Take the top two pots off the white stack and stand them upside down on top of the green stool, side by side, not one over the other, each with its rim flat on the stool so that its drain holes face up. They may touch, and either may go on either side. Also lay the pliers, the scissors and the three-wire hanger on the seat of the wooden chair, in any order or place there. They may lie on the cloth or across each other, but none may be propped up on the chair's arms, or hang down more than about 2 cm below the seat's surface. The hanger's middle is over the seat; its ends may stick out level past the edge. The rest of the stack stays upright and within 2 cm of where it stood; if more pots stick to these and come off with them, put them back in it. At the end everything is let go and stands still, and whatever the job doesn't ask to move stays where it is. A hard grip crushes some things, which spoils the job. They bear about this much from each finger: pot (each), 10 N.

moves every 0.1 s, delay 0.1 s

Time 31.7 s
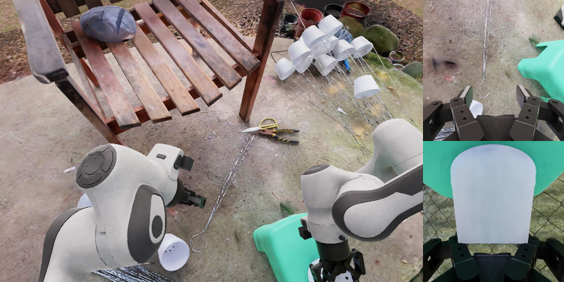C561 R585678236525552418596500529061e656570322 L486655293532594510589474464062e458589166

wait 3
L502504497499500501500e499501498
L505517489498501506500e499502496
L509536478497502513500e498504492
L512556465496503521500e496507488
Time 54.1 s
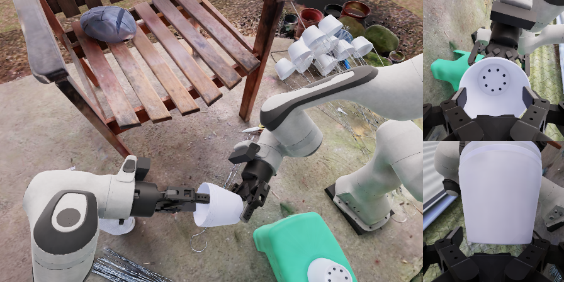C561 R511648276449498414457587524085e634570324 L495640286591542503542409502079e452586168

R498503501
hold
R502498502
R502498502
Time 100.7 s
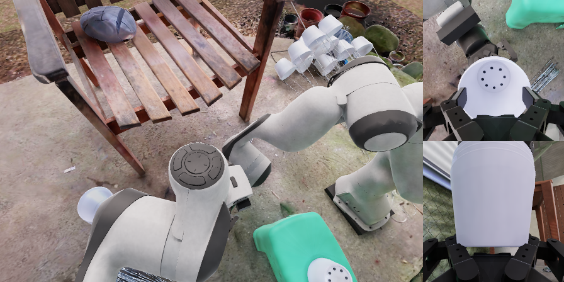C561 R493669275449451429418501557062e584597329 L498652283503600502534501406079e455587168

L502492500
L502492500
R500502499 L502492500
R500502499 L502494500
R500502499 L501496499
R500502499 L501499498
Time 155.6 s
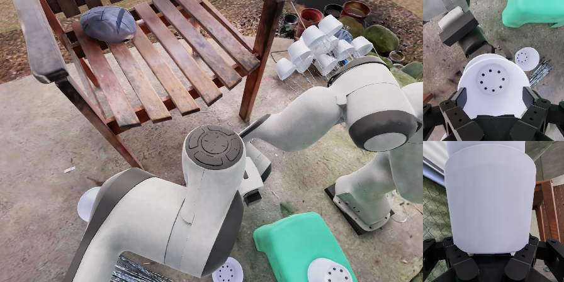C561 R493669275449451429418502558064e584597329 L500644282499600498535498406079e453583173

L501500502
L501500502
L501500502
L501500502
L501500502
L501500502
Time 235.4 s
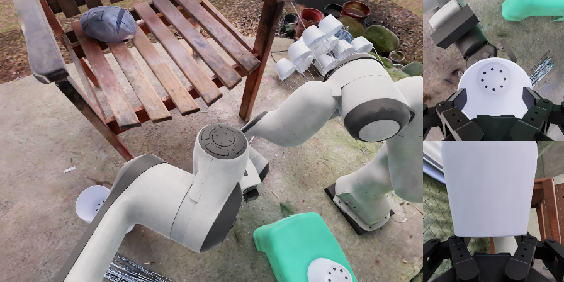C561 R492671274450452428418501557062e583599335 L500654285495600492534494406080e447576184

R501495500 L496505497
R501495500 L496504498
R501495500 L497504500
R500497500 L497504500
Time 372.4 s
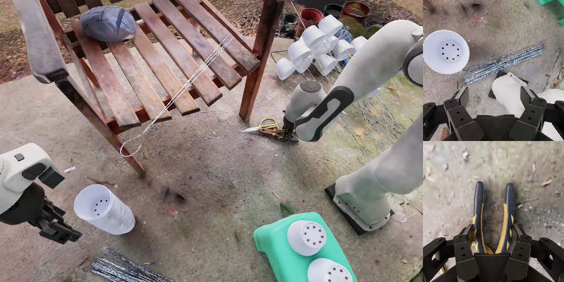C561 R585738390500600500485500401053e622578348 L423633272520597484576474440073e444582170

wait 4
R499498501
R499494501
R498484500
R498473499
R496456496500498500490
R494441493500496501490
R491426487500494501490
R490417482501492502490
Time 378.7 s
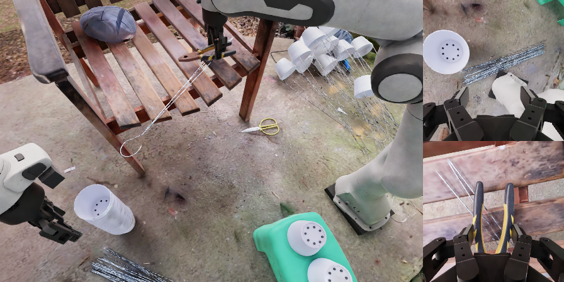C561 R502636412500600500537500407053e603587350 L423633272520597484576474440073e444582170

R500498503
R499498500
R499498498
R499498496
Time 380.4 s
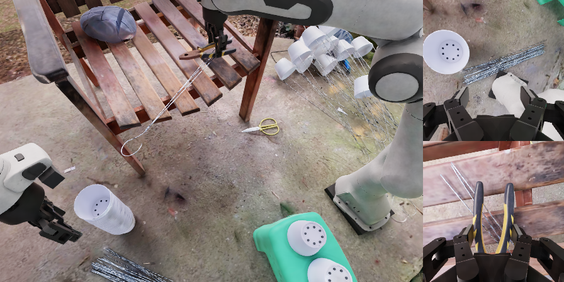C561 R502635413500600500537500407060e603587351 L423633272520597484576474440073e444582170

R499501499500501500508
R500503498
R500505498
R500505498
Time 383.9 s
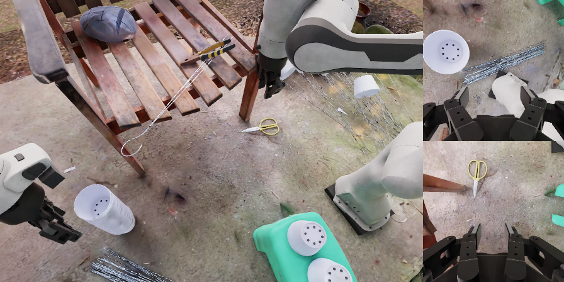C561 R542639371504600501535500406034e646570315 L423633272520597484576474440073e444582170

R535527494498499505500
R535532497498500505500
R534535499499501505500
R531535500499501504500
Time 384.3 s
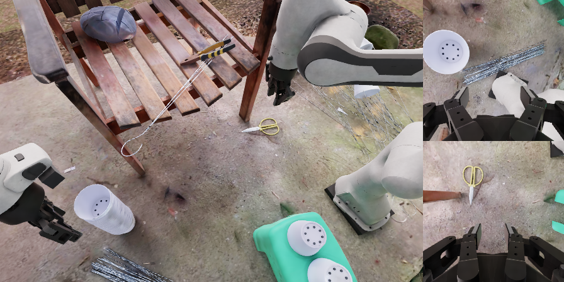C561 R551648370504600501533500406034e652571311 L423633272520597484576474440073e444582170

R527538504499502504500
R523539508499502504500
R521541511499503504500
R516529509499502504500
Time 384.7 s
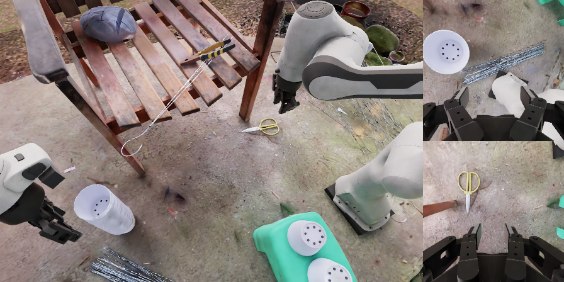C561 R558661372503600500529500404034e655571309 L423633272520597484576474440073e444582170

R514529511499502504500
R513531513500502504500
R513536515500503504500
R511530513499502503500
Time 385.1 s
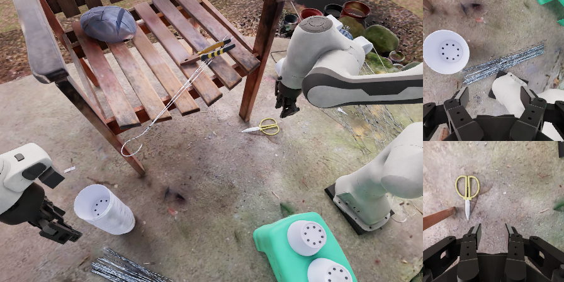C561 R562670375502600501525500403034e655571309 L423633272520597484576474440073e444582170

R510533515499502502500
R508536517499502502500
R508542521
R507534518499501501500
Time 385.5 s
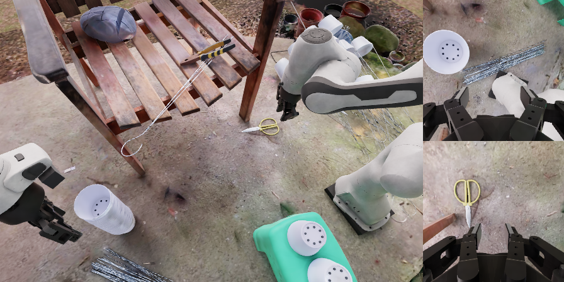C561 R565680378501600501521500402034e652570311 L423633272520597484576474440073e444582170

R507536520
R506536523500500501500
R506540526
R506533522
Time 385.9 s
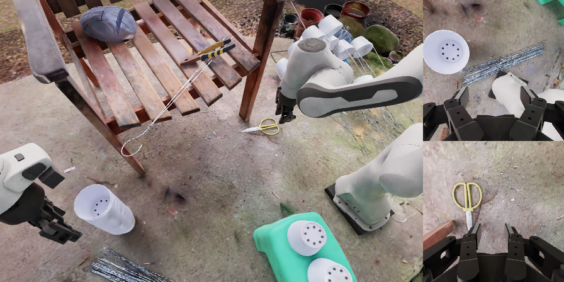C561 R566691382500600500518500402034e647570317 L423633272520597484576474440073e444582170

R506535524
R505536527501498500500
R505540531
R505533527
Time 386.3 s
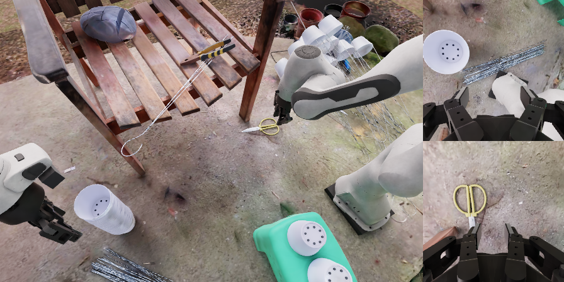C561 R567701387499600499517499402034e640570324 L423633272520597484576474440073e444582170

R505535528
R503534529
R502533531
R501527529
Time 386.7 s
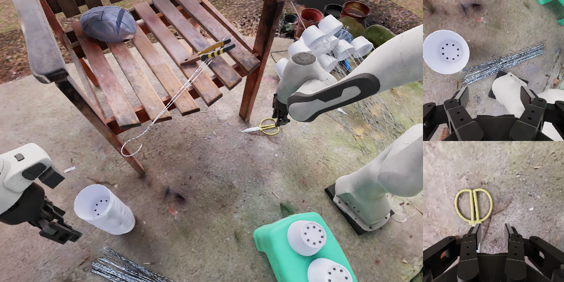C561 R569711392499600499517499401034e633571331 L423633272520597484576474440073e444582170

R500524528
R499521526
R499518524501497499500
R500516522501497499500
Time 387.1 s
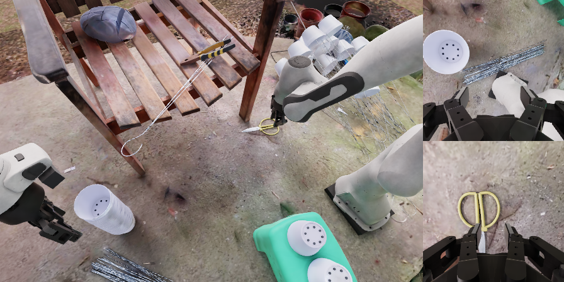C561 R569717395500600499517499401034e627573338 L423633272520597484576474440073e444582170

R501513521502497500500
R501510519502497500500
R501509519502497500500
R501509518502497500500
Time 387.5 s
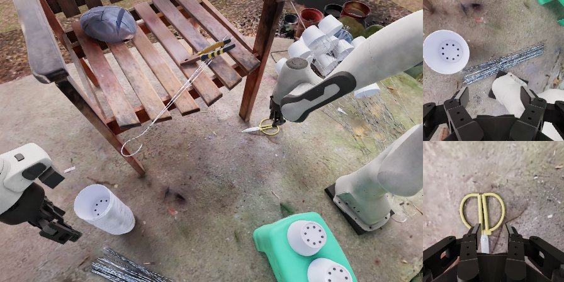C561 R569720397500600499517499401034e625574341 L423633272520597484576474440073e444582170

R501510519502497500500
R501509518502497500500
R501507517501497500500
R501505515501497500500
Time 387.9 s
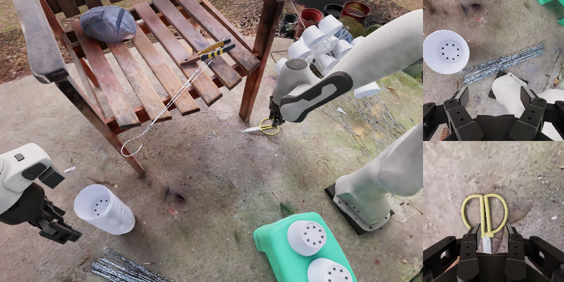C561 R569722399500600499517499401034e624575342 L423633272520597484576474440073e444582170

R500503514501497500500
R500502513502497500500
R500502513502497500500
R500502511
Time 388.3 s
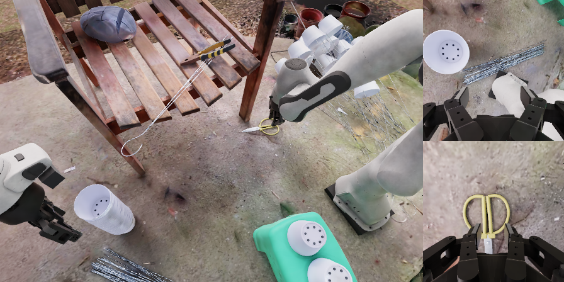C561 R569723400500600499518499402034e623576343 L423633272520597484576474440073e444582170

R501502508
R500502504
hold
hold
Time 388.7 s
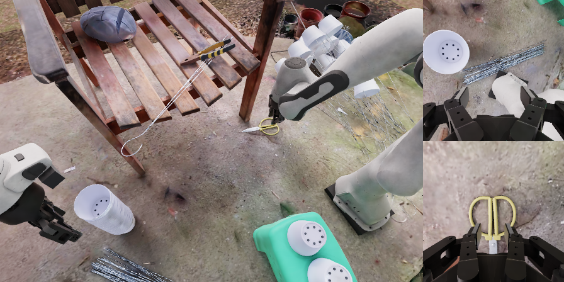C561 R569723402500600500519500402034e622576345 L423633272520597484576474440073e444582170

hold
hold
R500498499
R500498499
R500498499
R500498499
R500498499
R500498499
R500498499
R500498499
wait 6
R501500498
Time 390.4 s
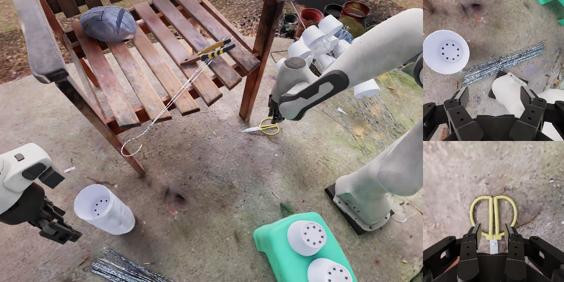C561 R569723403500600501520501402034e622576345 L423633272520597484576474440073e444582170

R501501498
R501501498
R501506498
R500510498
R500520498
R499528498
R498532499
R497533500
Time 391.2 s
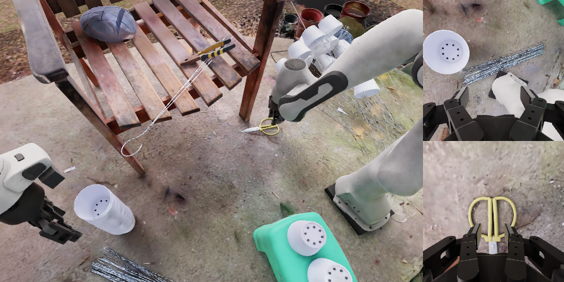C561 R569725402500600500520501402034e621577346 L423633272520597484576474440073e444582170

R496530501
R495526502
R495522503
R494518504
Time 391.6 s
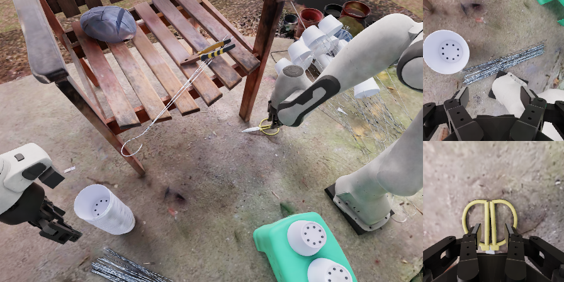C561 R570732401500600500520500402034e617580350 L423633272520597484576474440073e444582170

R493517504
R493517505
R493516505
R493516505
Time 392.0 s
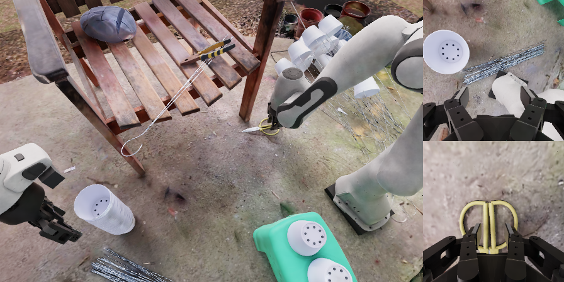C561 R570734401500600500520500402034e616581351 L423633272520597484576474440073e444582170

R493515505
R493513505
R493511505
R493510505
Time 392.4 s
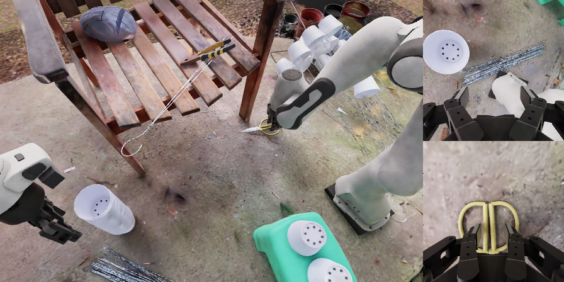C561 R570736401500600500520500402034e615582352 L423633272520597484576474440073e444582170

R493510505
R494509504
R496508502
R498504501
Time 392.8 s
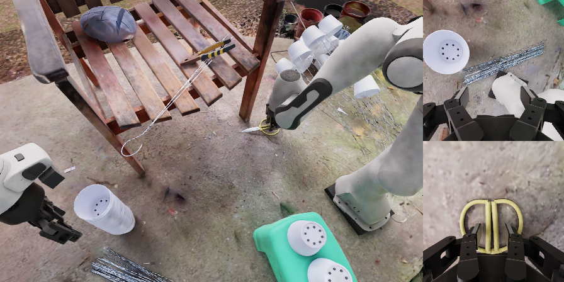C561 R569738402500600500520500402034e613583354 L423633272520597484576474440073e444582170

hold
R500498500
R500497500
R500497500
R500497500
R500497500
R500497500
R500497500
R500497500
R500497500
R500497500
R500497500
R500497500
R500497500
R500497500500499500466
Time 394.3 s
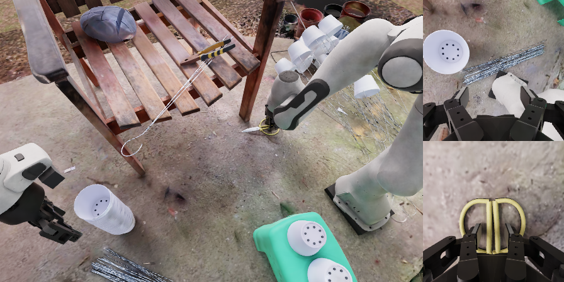C561 R568739402500600500520500402034e612584354 L423633272520597484576474440073e444582170

R500497500500499500466
R500497500500499500466
R503495500500500500480
R503495500500500500480
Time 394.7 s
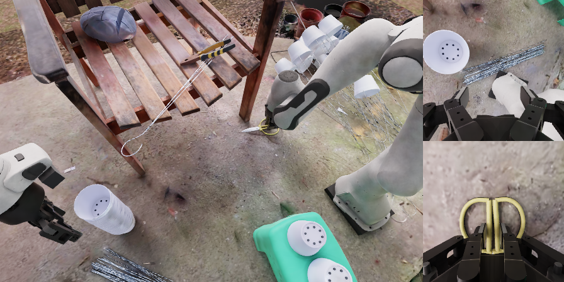C561 R568738402500600500520500402020e613584354 L423633272520597484576474440073e444582170

R503495500500500500480
R503495500
R503495500
R503495500
R503495500
R503495500
R503495500
R503496499
R503496499
R503498498
R503499498
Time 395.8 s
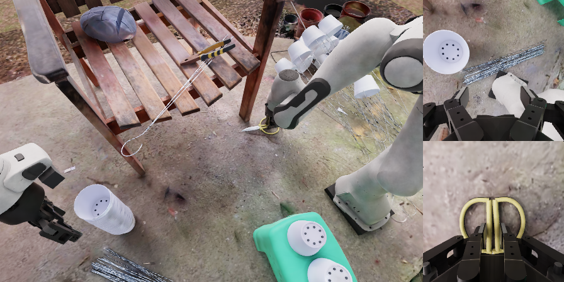C561 R568737403500600501520501402020e613583354 L423633272520597484576474440073e444582170

R503500498
R502501498
hold
hold
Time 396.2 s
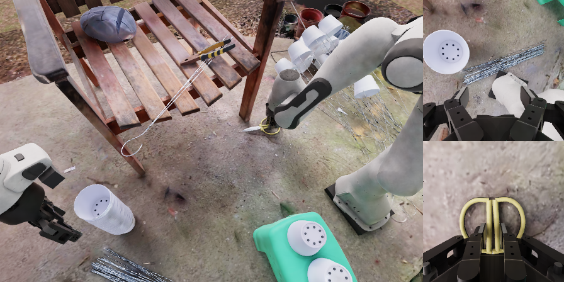C561 R569737402500600500519500402020e614583353 L423633272520597484576474440073e444582170

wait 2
R499496500
R499492500
R499482499
R499474498
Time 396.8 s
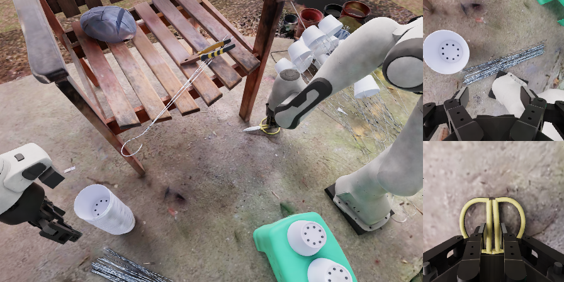C561 R569736402500600500519500402020e615582352 L423633272520597484576474440073e444582170

R498460493499498500490
R498449489
R496438482500497500490
R494431475500496501490
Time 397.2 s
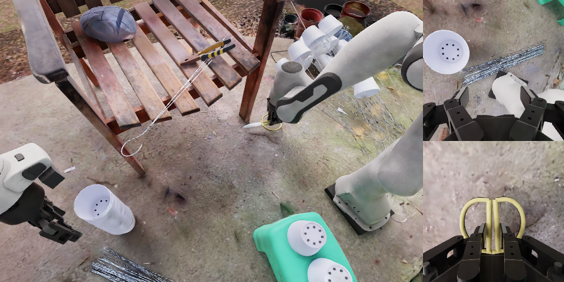C561 R568724402500600500521499402020e622577344 L423633272520597484576474440073e444582170

R492427469500496501490
R491426465500495501490
R490426463500496501490
R489426463500496501490
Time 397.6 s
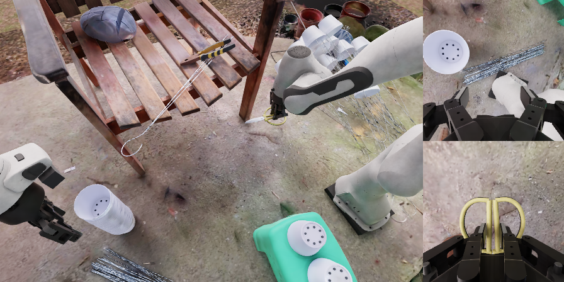C561 R566702394501600500526499404020e635571329 L423633272520597484576474440073e444582170

R488427463500497501490
R486428463500497502490
R482428464
R477427466499498502490
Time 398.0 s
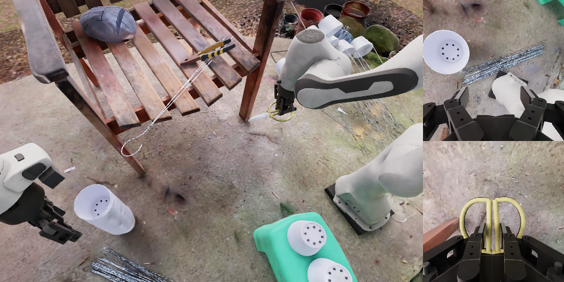C561 R566680385501600501532501405020e649570315 L423633272520597484576474440073e444582170

R471426467498499502490
R467426468497498502490
R462428470497499502490
R459429471497499502490
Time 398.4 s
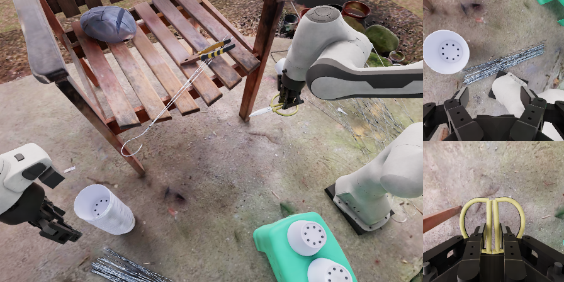C561 R561658377501600503535502406020e656571308 L423633272520597484576474440073e444582170

R453433476497499502490
R449436479496499502490
R442444488496500501490
R434451495495500500490
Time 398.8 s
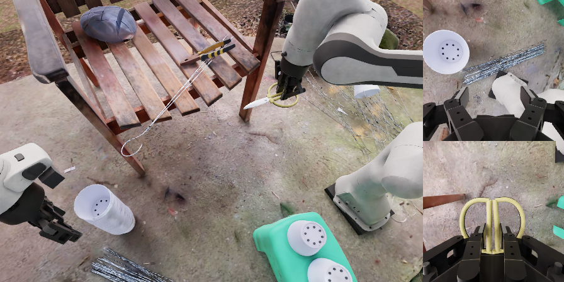C561 R552638371499600504537504407020e655571308 L423633272520597484576474440073e444582170

R430467506495500500490
R429480513494501499490
R433490518494501499490
R437497522495501498490
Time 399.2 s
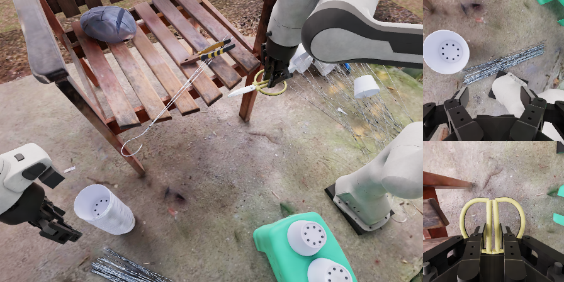C561 R538628374498600503538504407020e645570315 L423633272520597484576474440073e444582170

R440499525496501498490
R443500526497501498490
R447505529
R452508530
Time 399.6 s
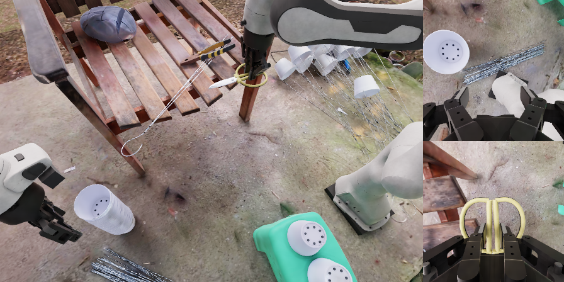C561 R525628381498600500538501408020e633571325 L423633272520597484576474440073e444582170

R458511528
R467509521
R473510519
R477509516
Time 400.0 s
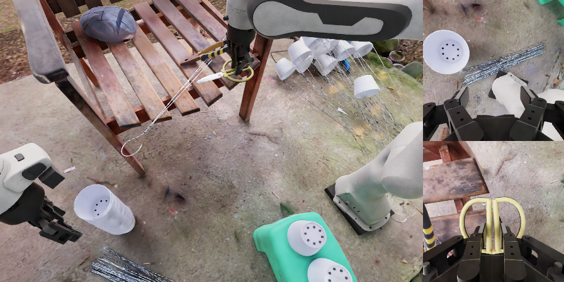C561 R517631387499600499538500408020e625573331 L423633272520597484576474440073e444582170

R479509515
R480509514
R481509512
R482510511
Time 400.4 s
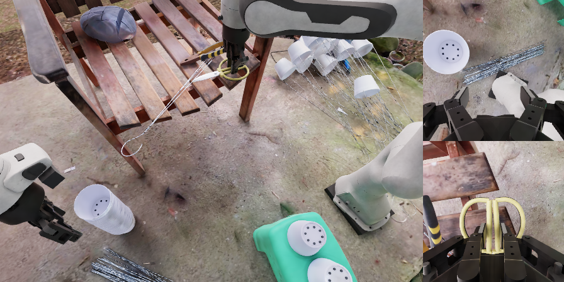C561 R515633390499600499538500407020e622574334 L423633272520597484576474440073e444582170

R483511510
R483511510
R483510510
R483509509
